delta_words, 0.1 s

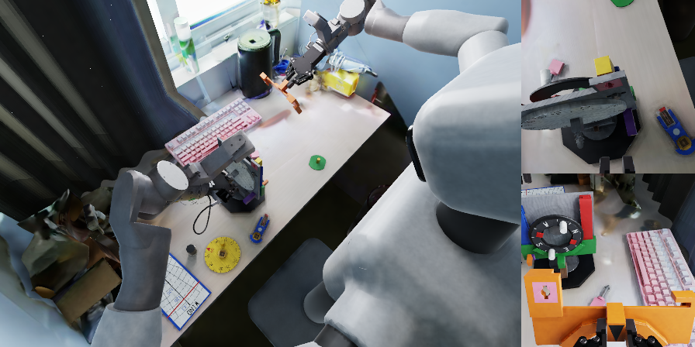R 86 551 662, -70 51 -50, -59 -2 81, 16. L -71 586 326, 39 80 46, 58 18 -80, 11. Camera 798, 0 85 52, 100 0 0

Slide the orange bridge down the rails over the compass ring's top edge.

R up 39 near 13 tipnear 3 tipleft 6 close 16 L right 0 tipaway 0
